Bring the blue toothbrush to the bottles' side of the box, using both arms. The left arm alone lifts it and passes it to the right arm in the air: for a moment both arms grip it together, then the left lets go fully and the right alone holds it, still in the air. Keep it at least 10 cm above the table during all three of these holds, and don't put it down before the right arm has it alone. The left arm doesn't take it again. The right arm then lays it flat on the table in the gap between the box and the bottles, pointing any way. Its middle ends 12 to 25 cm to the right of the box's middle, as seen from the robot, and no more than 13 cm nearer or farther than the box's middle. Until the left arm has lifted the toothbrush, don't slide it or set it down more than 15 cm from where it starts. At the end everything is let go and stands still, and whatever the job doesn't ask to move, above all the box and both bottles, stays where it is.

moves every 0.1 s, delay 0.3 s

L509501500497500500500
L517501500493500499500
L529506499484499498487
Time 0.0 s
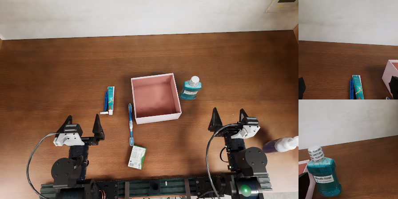C568 R571650301501509600599512498096 L445649295496507600600493504096

L531502498479495498487
L529503498477491497480
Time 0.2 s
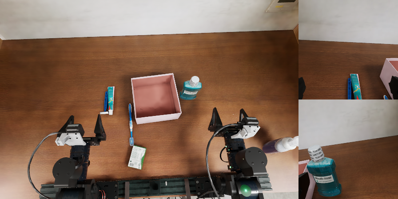C568 R571650301501509600599512498096 L450653295502512599600494499096

L523506500476487496486
L522511502476486495480
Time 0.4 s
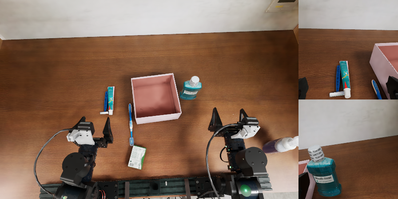C568 R571650301501509600599512498096 L459657294509529595600494493083

L526513504477488492486
L531521505478491491480
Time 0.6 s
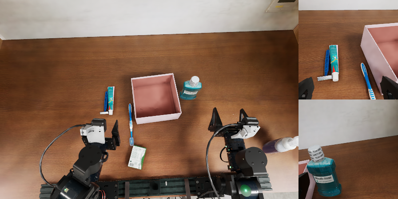C568 R571650301501509600599512498096 L465662292506547588600497495070

L535529505478493490487
L534538504482496490491
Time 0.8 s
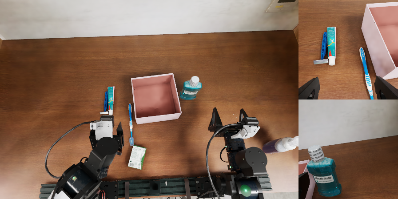C568 R571650301501509600599512498096 L468666292501561579600498501056

L531543504485497491500
L523531504493498493500
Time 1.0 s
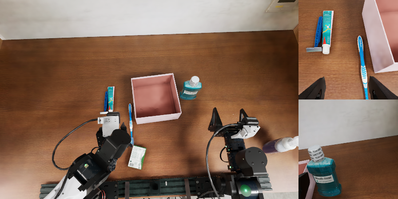C568 R571650301501509600599512498096 L473673292498572569600497505044

L514525502496499496500
L508512501499499497500
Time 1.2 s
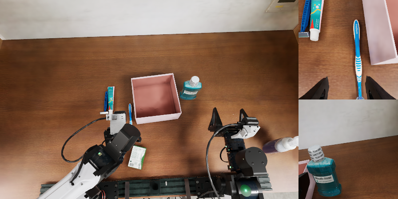C568 R571650301501509600599512498096 L477681293500578562600494507041

L502507499
L502502499
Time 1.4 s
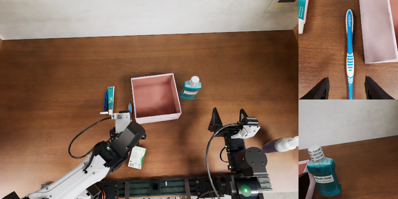C568 R571650301501509600599512498096 L480685294502580561599491508041

L502501500
L502501500
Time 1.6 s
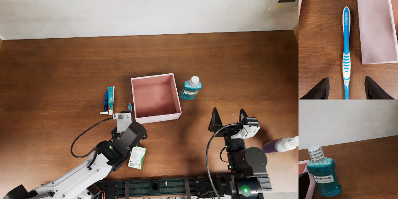C568 R571650301501509600599512498096 L480687293502580560599491509041

L502501500
L502501500
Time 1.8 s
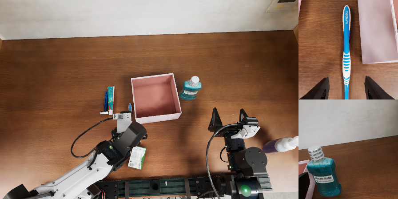C568 R571650301501509600599512498096 L480687293502580559599491509041

hold
hold
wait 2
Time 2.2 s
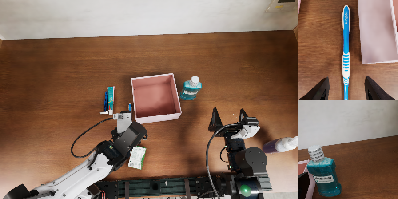C568 R571650301501509600599512498096 L481687293502580559599491509041

hold
L500505501
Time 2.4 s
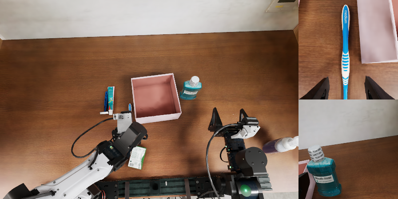C568 R571650301501509600599512498096 L481687293502580559599491509041

L500511503
L498519502
L497524501
L496524499
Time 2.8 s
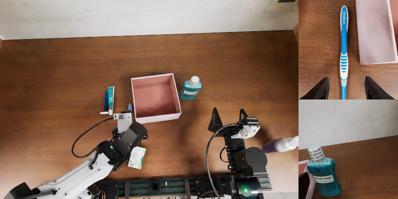C568 R571650301501509600599512498096 L482688294503580560599489509041

L496521499
L496515499
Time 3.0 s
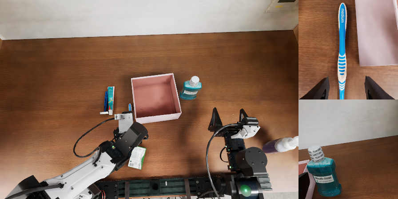C568 R571650301501509600599512498096 L482691294503579561599489509041

L497510500
L497505500500501502460
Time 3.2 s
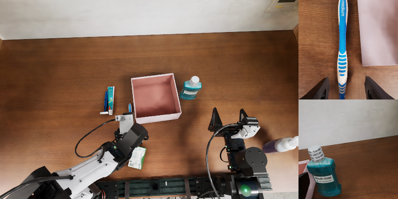C568 R571650301501509600599512498096 L482695294503580560599489509041

L496504499499501502460
L496503499499501502486
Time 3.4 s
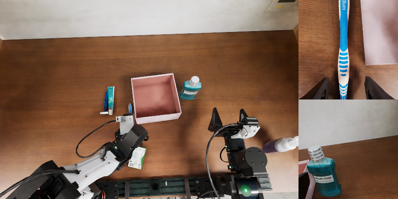C568 R571650301501509600599512498096 L482697294503580560599489509041

L497502499499501502491
L497502499499501502491
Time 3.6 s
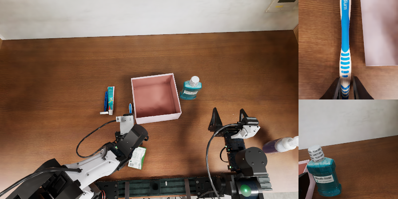C568 R571650301501509600599512498096 L482698294503580560599489509010

L497502499499501502491
R495499500496502503500 L495492499
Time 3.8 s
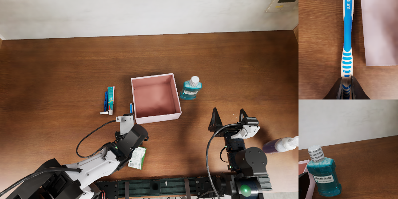C568 R571650301501509600599512498096 L482698294503580560599489509010

R490497500492503505500 L494482498
R486491501483508511492 L494457500
R488482501478515516492 L497435505503501498491
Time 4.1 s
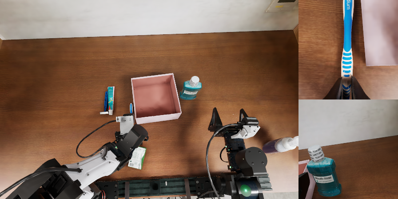C568 R570651301499510599599512500096 L481698294503580560599490509010

R490476501475521520489 L505416513507500495491
R494474502475525522492 L509410514508500494491
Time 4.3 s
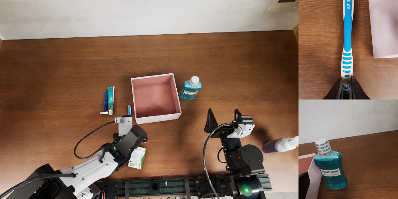C568 R564653301495522597599514501092 L478696290498584555600496509010

R494472504477527524489 L514417512508509496491
R490472505478526525492 L519423510509517498491
